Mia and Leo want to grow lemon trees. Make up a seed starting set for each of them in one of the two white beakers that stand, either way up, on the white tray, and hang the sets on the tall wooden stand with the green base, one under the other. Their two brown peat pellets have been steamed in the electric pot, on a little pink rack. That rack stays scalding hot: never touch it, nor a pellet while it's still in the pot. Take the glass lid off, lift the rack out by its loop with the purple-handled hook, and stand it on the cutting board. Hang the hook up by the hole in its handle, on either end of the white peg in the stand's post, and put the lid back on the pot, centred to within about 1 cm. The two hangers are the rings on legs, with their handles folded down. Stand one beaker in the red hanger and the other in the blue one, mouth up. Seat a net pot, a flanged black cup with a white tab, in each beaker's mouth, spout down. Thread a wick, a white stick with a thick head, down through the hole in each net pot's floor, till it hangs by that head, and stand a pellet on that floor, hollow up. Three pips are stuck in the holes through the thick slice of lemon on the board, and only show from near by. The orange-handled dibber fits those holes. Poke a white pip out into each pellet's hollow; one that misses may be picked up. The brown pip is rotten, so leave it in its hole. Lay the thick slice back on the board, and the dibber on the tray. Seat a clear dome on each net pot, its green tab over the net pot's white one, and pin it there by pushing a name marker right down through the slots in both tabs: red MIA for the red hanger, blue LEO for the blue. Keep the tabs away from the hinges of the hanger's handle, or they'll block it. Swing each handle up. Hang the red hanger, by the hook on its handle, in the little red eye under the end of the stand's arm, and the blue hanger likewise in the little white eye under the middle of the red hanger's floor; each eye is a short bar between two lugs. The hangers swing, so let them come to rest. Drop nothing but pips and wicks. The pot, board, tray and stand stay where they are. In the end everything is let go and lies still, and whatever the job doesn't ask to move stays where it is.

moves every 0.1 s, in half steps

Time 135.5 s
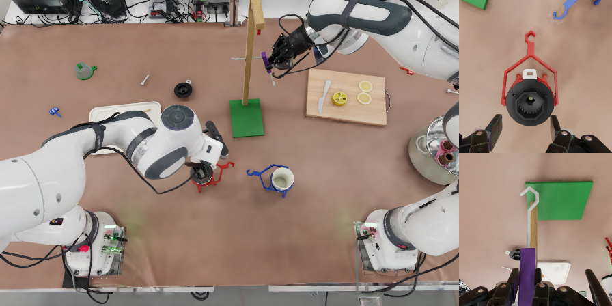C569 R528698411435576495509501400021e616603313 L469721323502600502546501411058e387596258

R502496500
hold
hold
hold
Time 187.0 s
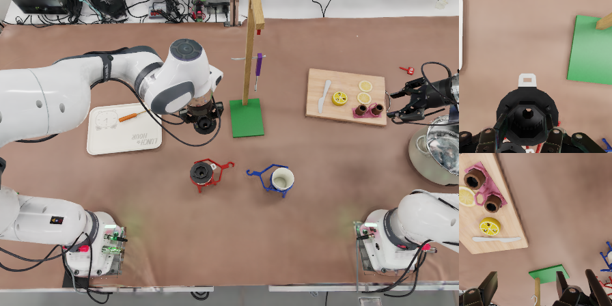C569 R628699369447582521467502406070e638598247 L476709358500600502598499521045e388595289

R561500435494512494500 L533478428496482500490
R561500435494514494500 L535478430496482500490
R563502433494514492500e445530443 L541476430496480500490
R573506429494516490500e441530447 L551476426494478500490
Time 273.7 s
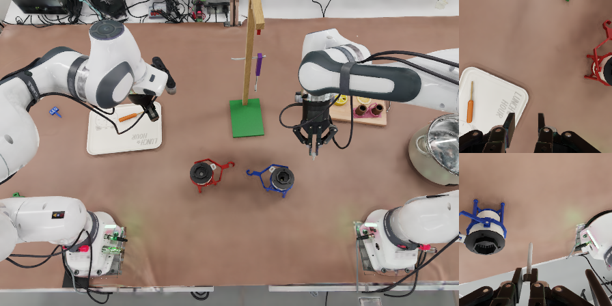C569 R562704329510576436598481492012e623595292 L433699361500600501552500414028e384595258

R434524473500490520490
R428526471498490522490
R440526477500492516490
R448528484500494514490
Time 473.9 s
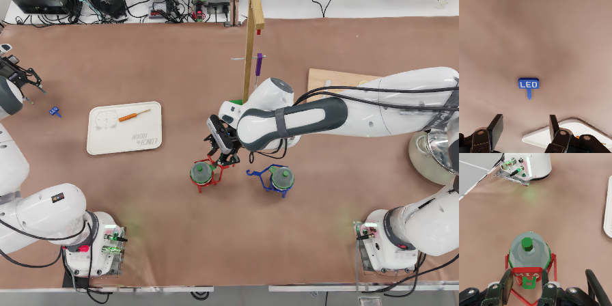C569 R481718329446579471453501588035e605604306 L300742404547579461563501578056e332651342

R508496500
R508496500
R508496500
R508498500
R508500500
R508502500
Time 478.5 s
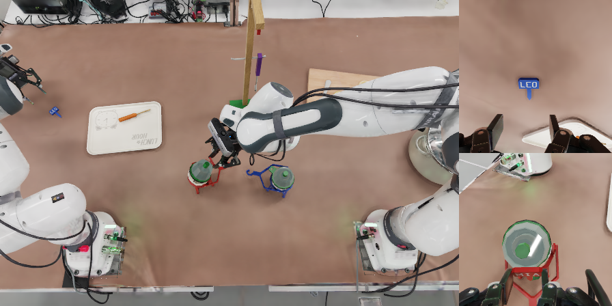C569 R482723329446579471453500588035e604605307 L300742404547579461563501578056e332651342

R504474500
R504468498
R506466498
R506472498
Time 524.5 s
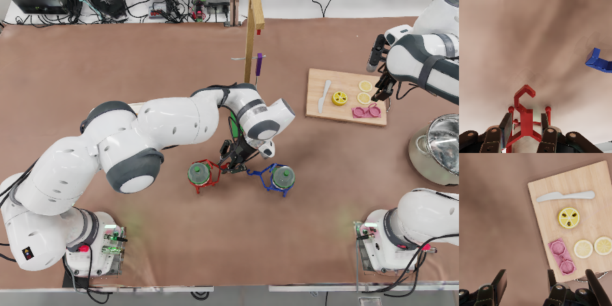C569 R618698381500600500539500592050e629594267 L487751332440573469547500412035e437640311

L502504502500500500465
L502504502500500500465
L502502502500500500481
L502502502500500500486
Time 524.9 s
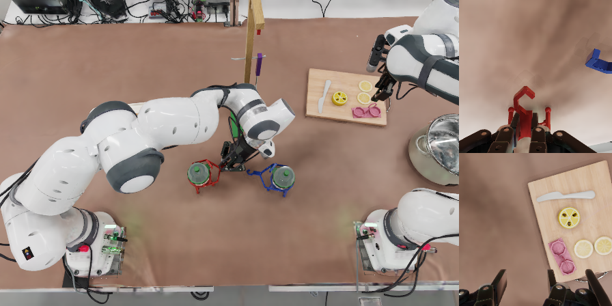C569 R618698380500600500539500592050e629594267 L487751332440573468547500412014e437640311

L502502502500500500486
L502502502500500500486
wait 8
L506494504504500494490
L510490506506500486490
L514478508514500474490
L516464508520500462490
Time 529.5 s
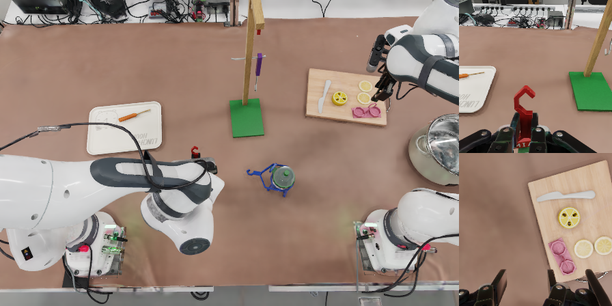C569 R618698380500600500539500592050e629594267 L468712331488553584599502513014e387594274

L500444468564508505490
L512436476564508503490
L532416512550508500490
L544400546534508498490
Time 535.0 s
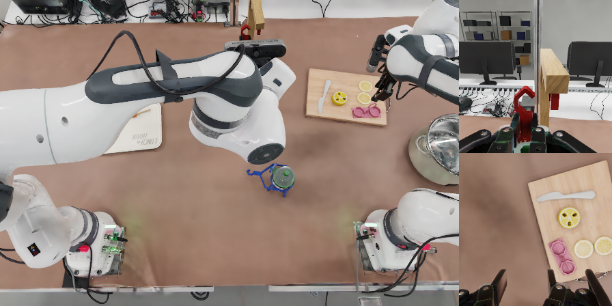C569 R618698380500600500539500592050e629594267 L506638384491522597600501509014e398598287

hold
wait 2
L504500502504496498490
L506500504508494500490
L512500504510494500490
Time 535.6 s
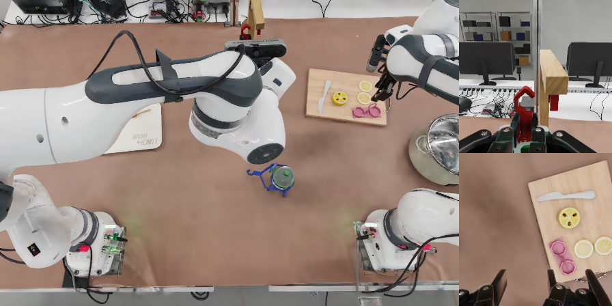C569 R618698380500600500539500592050e629594267 L506637384491521597600501509013e398598287

L518502504510494500490
L524508502508494500490
L528508500506494500490
L530508500504494498490
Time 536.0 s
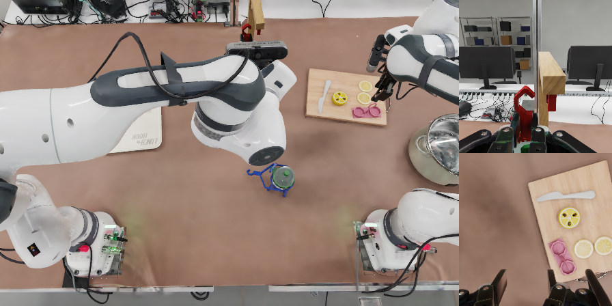C569 R618698380500600500539500592050e629594267 L507638385491519598600502509013e399598287

L532504502504494498490
L534502502504494498490
L534502502502494498490
L530502502502494498490
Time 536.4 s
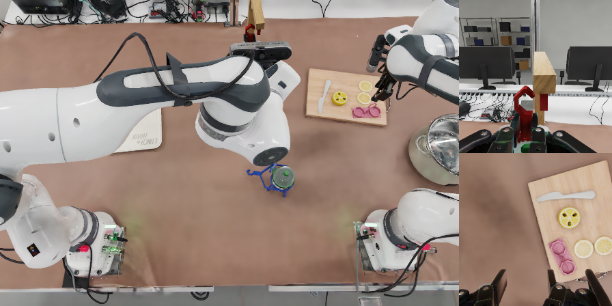C569 R618698380500600500539500592050e629594267 L509638385491519598600501509013e401599288

L524502502502494498490
L520504502502494498490
L518504500502494500490
L516504500502494500490
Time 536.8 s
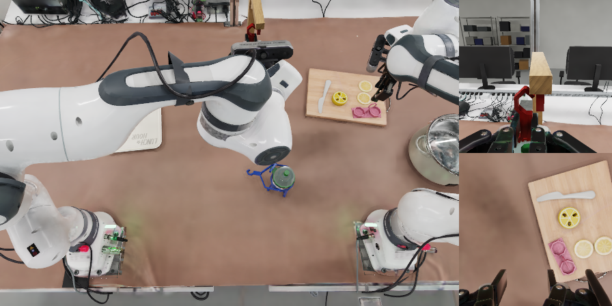C569 R618698380500600500539500592050e629594267 L510637385491519598600501509013e402599289

L516504500502494500490
L518504500502494500490
L514504502
L510502502
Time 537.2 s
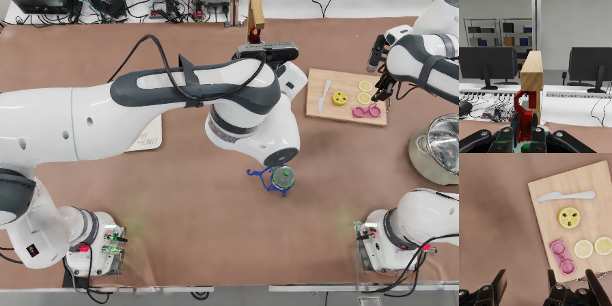C569 R618698380500600500539500592050e629594267 L512638385488518598599501512013e404601290

hold
L496496500
L494496500
L494496500
L494498500
L494498500
L494498500
L494498500
L494498500
L494498500
L498496500
L502496498
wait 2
L502500500
L502504500
L502508500
L502510500
L502514498
L502518500
L502518500
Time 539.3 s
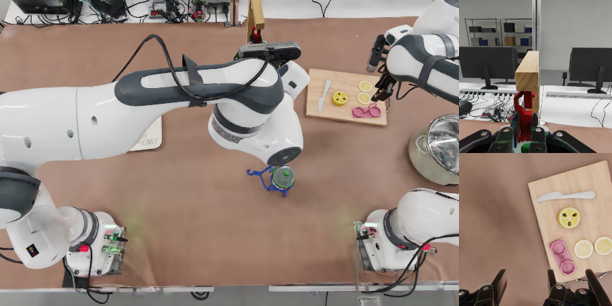C569 R618698380500600500539500592050e629594267 L513638385488518598599500512013e406601291

L502516500
L502514500
L502514500
L502514500
L502514500
L502512500
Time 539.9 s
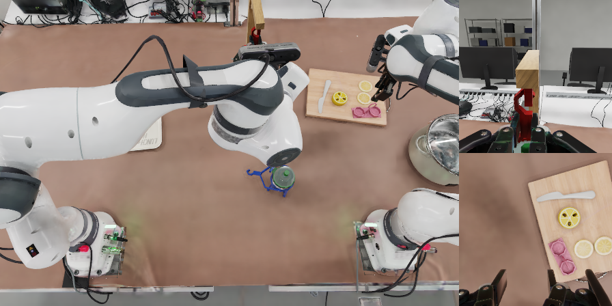C569 R618698380500600500539500592050e629594267 L513639385488517598599501512013e406601291

L502512500
L502512500
L502512500
L502512500
L502510500
L500510498
L500510498
L500510498
L500508498
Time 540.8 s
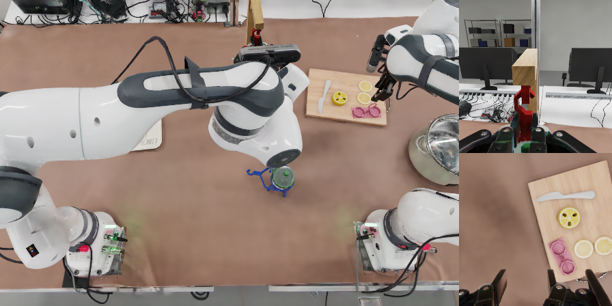C569 R618698380500600500539500592050e629594267 L513639385488517598599501512014e406602291

L500506500
L498504500
L498504500
L498504500
L498504500
L498504500
L498504500
L498504500
L498504500
L498504500
L498504500500500500533
L498504500500500500533
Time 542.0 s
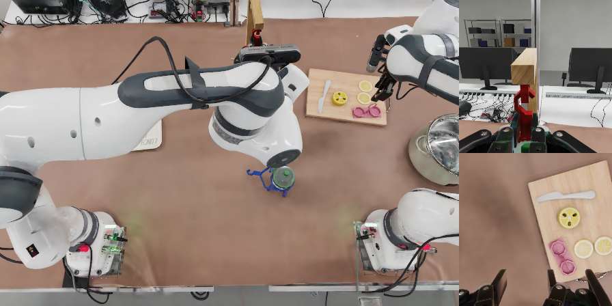C569 R618698380500600500539500592050e629594267 L513640385488517598599501512018e406602291

L498504500500500500533
L500500500500500500523
L502492500500502500511
L502486500
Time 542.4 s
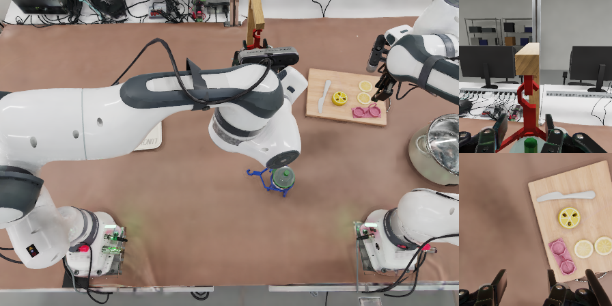C569 R618698380500600500539500592050e629594267 L513642385488518598599501512046e406602291

L502486500
L502486500
L502486500
L502488500
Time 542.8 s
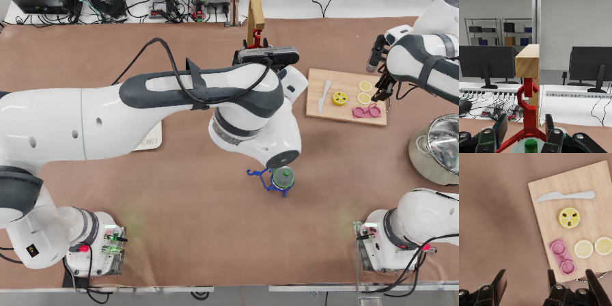C569 R618698380500600500539500592050e629594267 L513641385488517598599500512046e406602291

L502492500
L502496500
hold
hold
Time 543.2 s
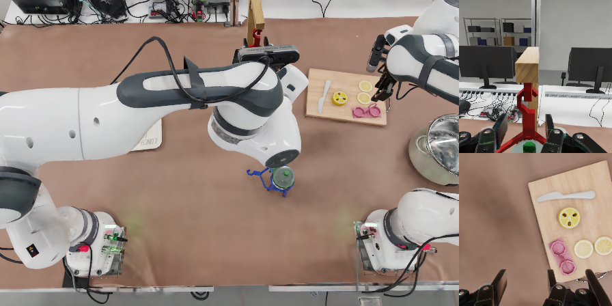C569 R618698380500600500539500592050e629594267 L513640385489517598599500512046e406601291

hold
hold
hold
hold
hold
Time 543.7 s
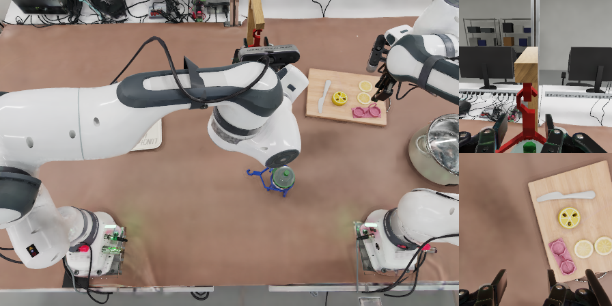C569 R618698380500600500539500592050e629594267 L513640385489517598599501511046e406601291

L502500486
L502500472
L504498454
L505496440
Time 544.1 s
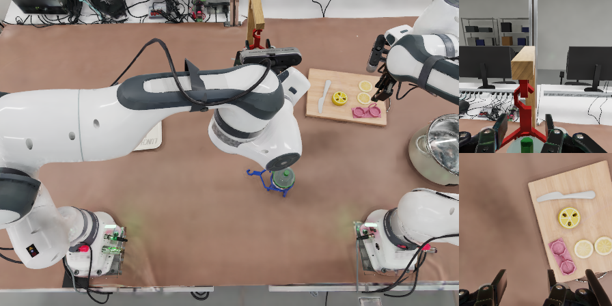C569 R618698380500600500539500592050e629594267 L515640382490518598600500510046e406601290

L499496432
L493494430
L491494434
L487494438502494500500
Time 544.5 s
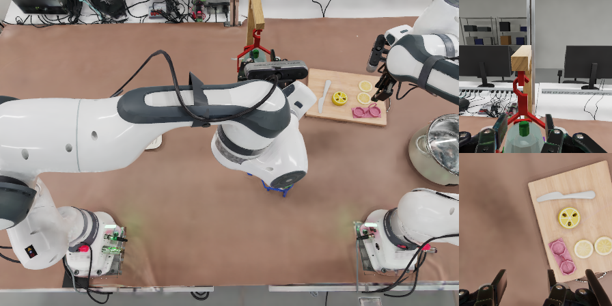C569 R618698380500600500539500592050e629594267 L517640374491518598600501509046e406601288

L485494442496490500489
L483492444490486498489
L485492436478480496489
L491492426470476496500
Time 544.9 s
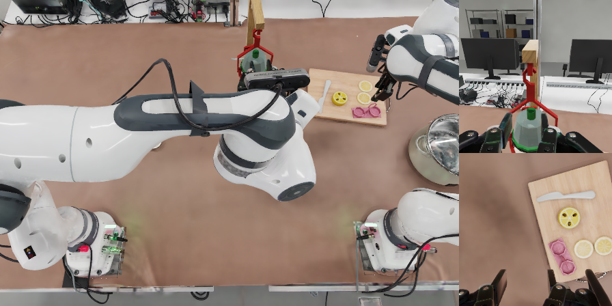C569 R618698380500600500539500592050e629594267 L515640365486525596599500515035e406601286

L497510418464472494500
L503534416460470492500
L511540442470476494500
L512562452468476494500
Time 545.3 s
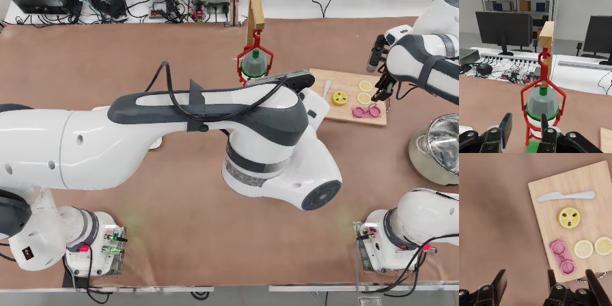C569 R618698380500600500539500592050e629594267 L514641354478542588597500525035e409602286

L510580454464472492500
L508566462472476494500
L508570460472472490500
L506580454468468486500
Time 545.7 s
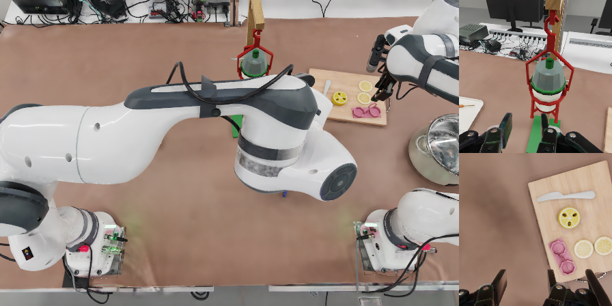C569 R618698380500600500539500592050e629594267 L514651349472557577594502533035e414605288

L504566462476472488500
L504572464474472486500
L502582462470468486500
L500566470476472488500
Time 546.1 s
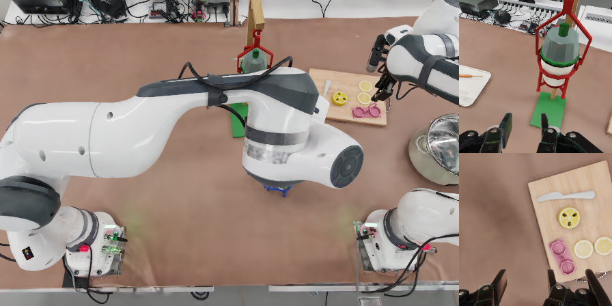C569 R618698380500600500539500592050e629594267 L515661344469569565591501542035e417607290

L502574474474470486500
L504584472470468482500
L506570476476474484500
L506578478474472482500
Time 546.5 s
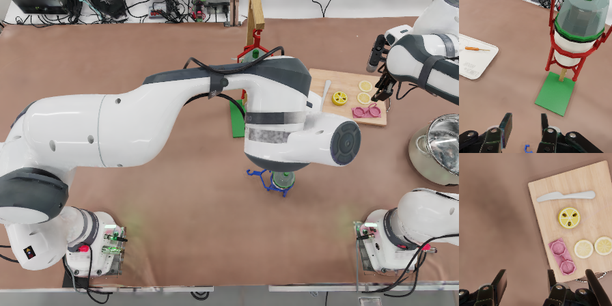C569 R618698380500600500539500592050e629594267 L515671340468580551586502551035e418609292

L504588474472470480500
L502574476478474484500
L496584478478474482500
L496592474476472480500
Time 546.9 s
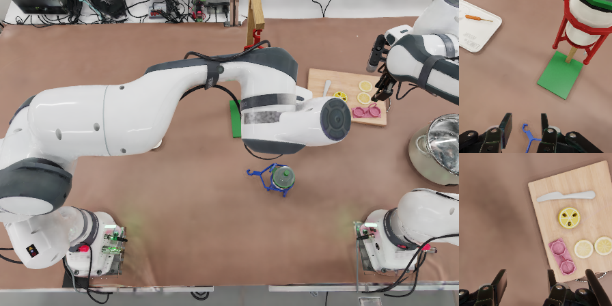C569 R618698380500600500539500592050e629594267 L517681338473589536581501559035e417609296

L492576476480474484500
L484580478480472484500
L482584474478470480500
L480566476484474484500
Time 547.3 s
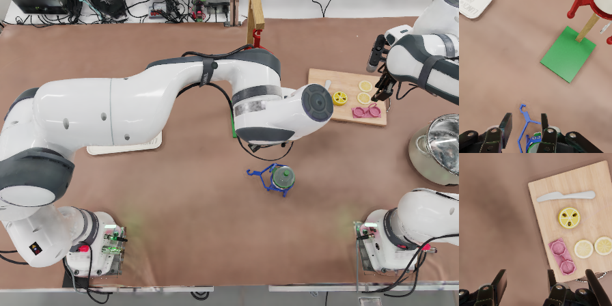C569 R618698380500600500539500592050e629594267 L519693336480596521574501567035e415609299

L474572476482474484500
L474578472480470480500
L474562474484476484500
L470572476482474482500
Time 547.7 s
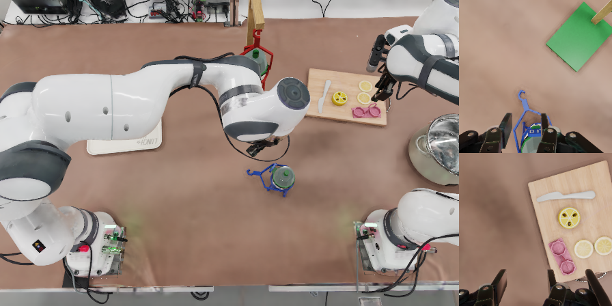C569 R618698380500600500539500592050e629594267 L520703335490599509568500574035e411607301

L470580474480470480500
L472564474484474484500
L468574476484472482500
L472578472482472480500
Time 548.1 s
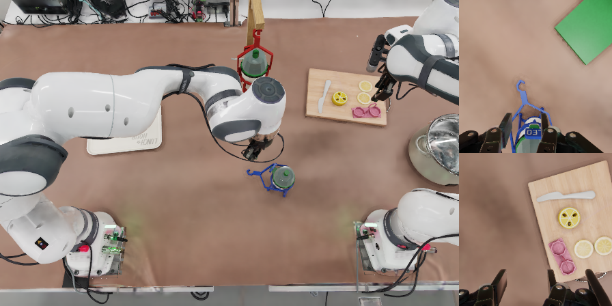C569 R618698380500600500539500592050e629594267 L520713334503600498560500580035e408606302

L474562472486476484500
L470572472484476482500
L474570472484476480500
L474562472486480482500
